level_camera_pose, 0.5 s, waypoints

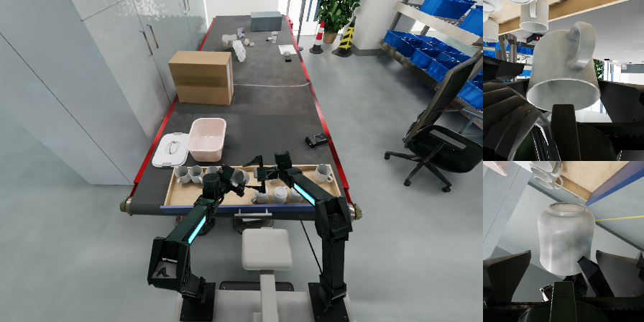R 0 718 505, -96 26 7, 7 49 -87, 88. L -41 724 497, 55 38 75, -81 2 58, 77. Camera 959, -2 77 64, 100 3 0
R500680376404526507507549413088 L490681374555538575419502558077

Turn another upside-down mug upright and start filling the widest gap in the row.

R517685378424565506533546418088 L483689393521564574402508520037
